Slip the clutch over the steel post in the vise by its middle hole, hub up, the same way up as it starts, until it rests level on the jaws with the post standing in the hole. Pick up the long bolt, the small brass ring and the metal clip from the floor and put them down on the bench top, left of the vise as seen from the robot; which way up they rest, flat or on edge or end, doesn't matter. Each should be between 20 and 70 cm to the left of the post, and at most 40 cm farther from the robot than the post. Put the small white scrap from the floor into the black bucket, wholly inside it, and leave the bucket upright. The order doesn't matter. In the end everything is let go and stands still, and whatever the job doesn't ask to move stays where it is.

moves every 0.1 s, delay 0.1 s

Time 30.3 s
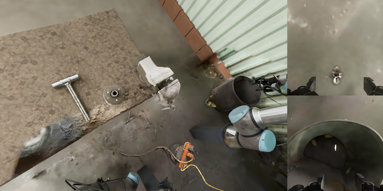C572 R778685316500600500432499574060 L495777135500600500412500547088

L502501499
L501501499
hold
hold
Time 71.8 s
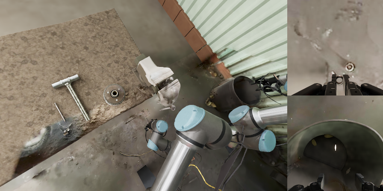C572 R778685316500600500432499574060 L575768242501600501423501436016

L427390534501470500490
L440412523501476500490
L432406513501474500490
L425400502501473500490
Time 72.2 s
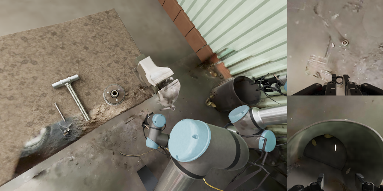C572 R778685316500600500432499574060 L561747249501600502438502422016

L439420498500478500490
L430410488501475500490
L425404475501473500490
L440423477501478500490
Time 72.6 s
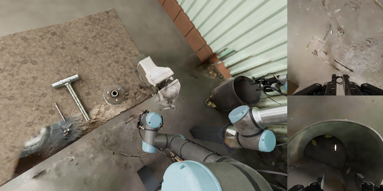C572 R778685316500600500432499574060 L545725249500600503455502411016

L435417465501476500490
L434415453501475500490
L432411441501472500490
L447430449500478500490
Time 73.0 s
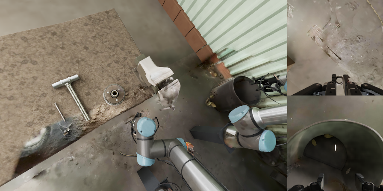C572 R778685316500600500432499574060 L530705242500600504474504403016

L451433443500478500490
L457439440500479500490
L460442437501479500490
L466448438501480500490
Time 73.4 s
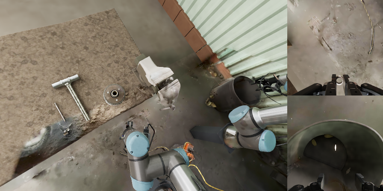C572 R778685316500600500432499574060 L517688229499600504493504400016

L473457445501483500490
L481469457500487500490
L489481471500491500490
L494489483500495500490
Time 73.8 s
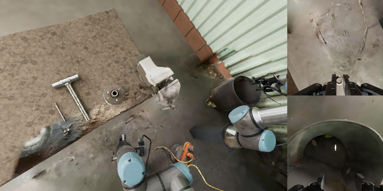C572 R778685316500600500432499574060 L510677216499600505507505400016

L497495491
L498498495
L499499497
L499499498
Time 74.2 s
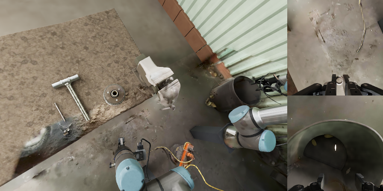C572 R778685316500600500432499574060 L509675213498600505511505401016

hold
hold
hold
hold
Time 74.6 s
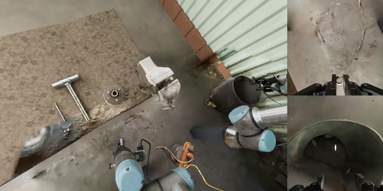C572 R778685316500600500432499574060 L509675212499600505511505401016

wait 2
L497499508500498500490
L488497525499494500490
L475497550498487499490
L460498575498480499490
L446504596497473498490
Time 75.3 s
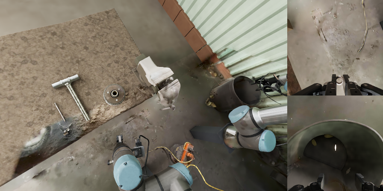C572 R778685316500600500432499574060 L505674219499600504517504402016

L437512607497470498490
L449512585498476499490
L449519581498476499490
L454522570498479499490
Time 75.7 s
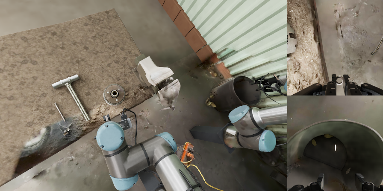C572 R778685316500600500432499574060 L492675243499600502539502408016

L461521557498482499490
L472517540498487499490
L482512524499492500490
L491507513499496500490
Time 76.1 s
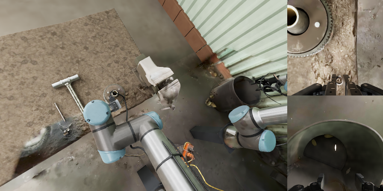C572 R778685316500600500432499574060 L483680255500600500551500414016

L495504506
L498502503
L499502501
hold
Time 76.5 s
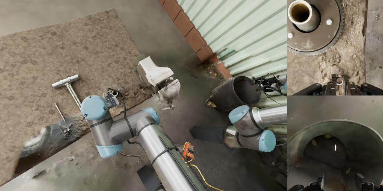C572 R778685316500600500432499574060 L482680257500600500552500415016

hold
hold
hold
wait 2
L500501499500500500540
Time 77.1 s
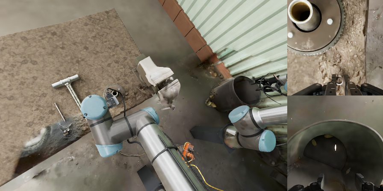C572 R778685316500600500432499574060 L482681257500600500552500415016

L500502500500500500540
L500495500500500500540
L500489500500500500540
L500483500500500500539
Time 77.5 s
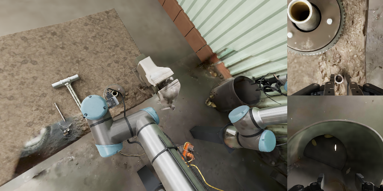C572 R778685316500600500432499574060 L482681257500600500552500415029

L500477501500500500524
L500475501501500500509
L500474501501500500505
L500473501
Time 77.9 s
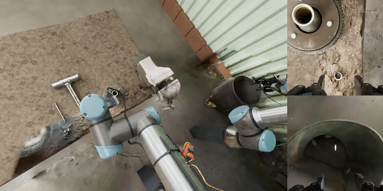C572 R778685316500600500432499574060 L482676257500600499552500415061

L500474501
L500480501
L500486501
L500491501
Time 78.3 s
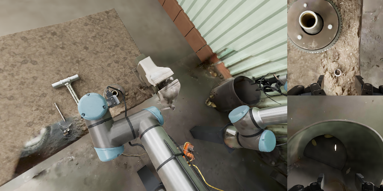C572 R778685316500600500432499574060 L482671257500600500552500415060

L500494501
L500496501
hold
hold
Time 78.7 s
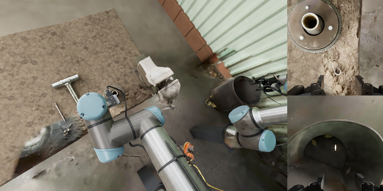C572 R778685316500600500432499574060 L482669257500600500552500415060

hold
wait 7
L501501501499502500500
L503500506499507500500
L507497514499515500500
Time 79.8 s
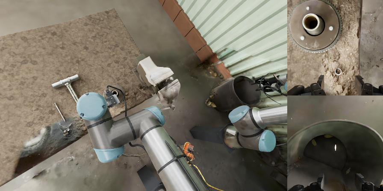C572 R778685316500600500432499574060 L482669257500600500552500414060

L512494524500524500500
L517491532500532500500
L522489539500540500500
L526488544500545500500
